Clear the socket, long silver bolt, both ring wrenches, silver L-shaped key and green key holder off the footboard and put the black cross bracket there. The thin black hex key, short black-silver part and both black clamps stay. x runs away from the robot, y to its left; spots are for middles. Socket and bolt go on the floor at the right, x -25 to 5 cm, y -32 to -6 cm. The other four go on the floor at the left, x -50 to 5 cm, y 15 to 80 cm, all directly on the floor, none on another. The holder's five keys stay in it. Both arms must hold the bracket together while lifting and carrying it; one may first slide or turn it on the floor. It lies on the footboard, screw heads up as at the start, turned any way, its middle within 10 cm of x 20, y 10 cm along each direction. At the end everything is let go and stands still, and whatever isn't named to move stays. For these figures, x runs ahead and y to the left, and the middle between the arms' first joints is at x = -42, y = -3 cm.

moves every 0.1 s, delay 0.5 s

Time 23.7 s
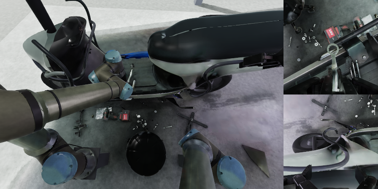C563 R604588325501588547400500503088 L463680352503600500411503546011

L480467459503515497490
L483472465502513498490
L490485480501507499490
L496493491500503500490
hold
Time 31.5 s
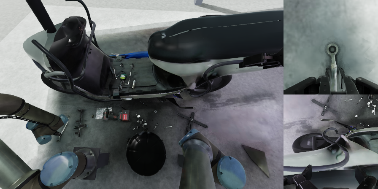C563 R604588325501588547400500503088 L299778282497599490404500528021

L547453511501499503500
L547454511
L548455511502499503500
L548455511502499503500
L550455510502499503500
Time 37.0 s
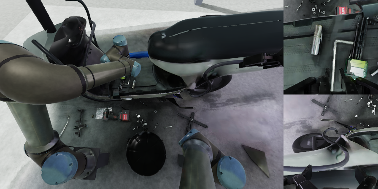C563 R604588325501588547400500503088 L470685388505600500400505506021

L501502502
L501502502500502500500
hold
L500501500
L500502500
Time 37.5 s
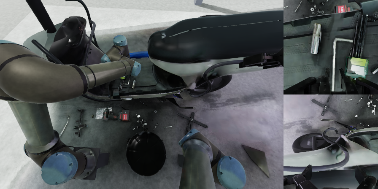C563 R604588325501588547400500503088 L471686388505600500401505509021

L500502501
L500503501
L500503501
L500503500
L500503500500501500500
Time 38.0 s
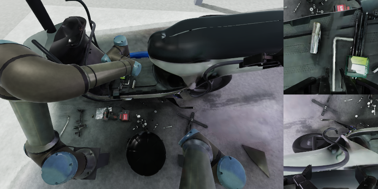C563 R604588325501588547400500503088 L471686389505600500401505511021

L500503500
L500503500
L500502500
L500502500
L500503500
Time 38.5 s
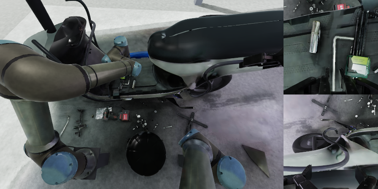C563 R604588325501588547400500503088 L471688389505600500401505511021

L500503499
L500503499
L500503499
L500503499
L500503499
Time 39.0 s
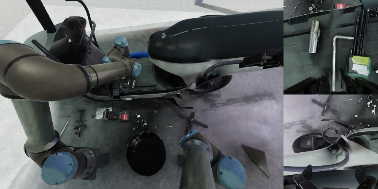C563 R604588325501588547400500503088 L471689390505600500401505511021

L500503499
L501504499
L500503499
L500502499
hold
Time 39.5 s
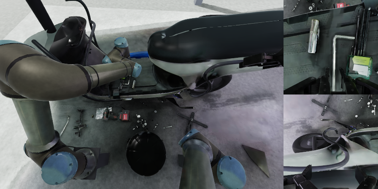C563 R604588325501588547400500503088 L471690390505600500401505511021

L500502499
L501502499
L500502499
hold
L501501499
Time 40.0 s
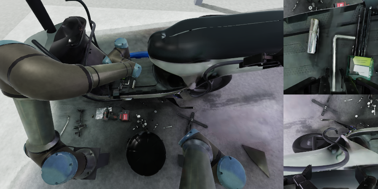C563 R604588325501588547400500503088 L471691390505600500401505511021

L501502499
L501502499
hold
L500501499
L500502499
hold
L500502500
hold
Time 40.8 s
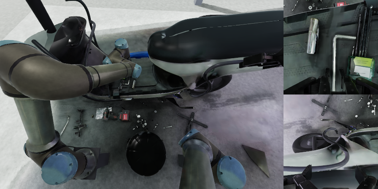C563 R604588325501588547400500503088 L471692389505600500401505511021

L500502500
hold
hold
L500500500
hold
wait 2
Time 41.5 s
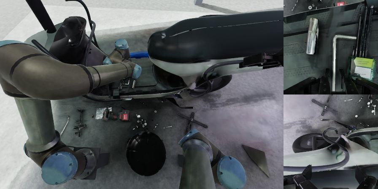C563 R604588325501588547400500503088 L471693389505600500401505511021

hold
hold
L500500500500500500478
L500500500500500500478
L500500500500500500479
L500500500500500500493
L500500500500500500493
L500500500500500500493
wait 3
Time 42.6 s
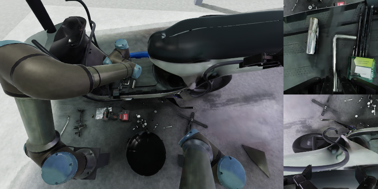C563 R604588325501588547400500503088 L471693390505600500401505512007

hold
L500487500
L500475500
L501463486504503501493
L502461472507505501493
L501462458510507502493
L501463457510507502493
L501465455510507503493
L501464456510507503493
L501469462509506502493
L500473469508505501493
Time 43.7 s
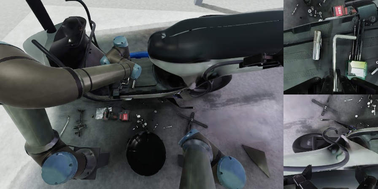C563 R604588325501588547400500503088 L471681383504600504401503516007

L500485483504503501493
L500493493
hold
hold
hold
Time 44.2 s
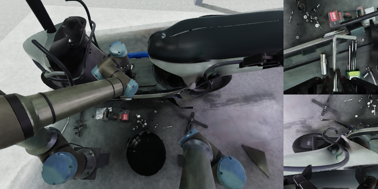C563 R604588325501588547400500503088 L472666364501598518404496526007

hold
L493501497
L474507485498501501493
L446516467495502503493
L423524448492503504493
L407531430490504504493
L400537415488504503493
L401541404487505503493
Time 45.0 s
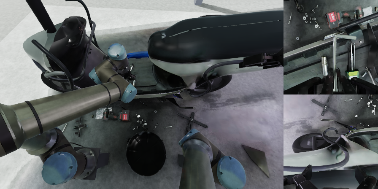C563 R604588325501588547400500503088 L470664360500598521404494528007

L409543399488504502493
L421542400488504501493
L436538409490503500493
L454530427492503500493
L472520452495502500493
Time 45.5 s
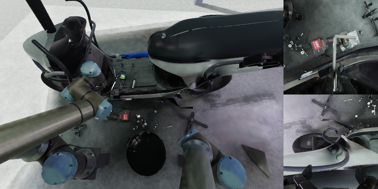C563 R604588325501588547400500503088 L433677331496600507406494534007

L488509479
L497502494
hold
hold
hold
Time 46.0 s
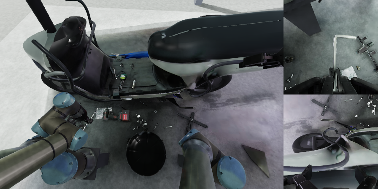C563 R604588325501588547400500503088 L403694292494599491409498540007

hold
L499501501
L497501505500499499493
L493502511500498499493
L489503518501497499493
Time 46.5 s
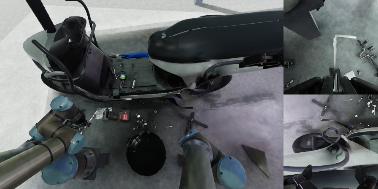C563 R604588325501588547400500503088 L401695288494599490409499541007

L483506524501496499493
L477510529501495499493
L469515532501495499493
L460521533501494499493
L450528532501494499493
L440536528501493498493
L433543521502493499493
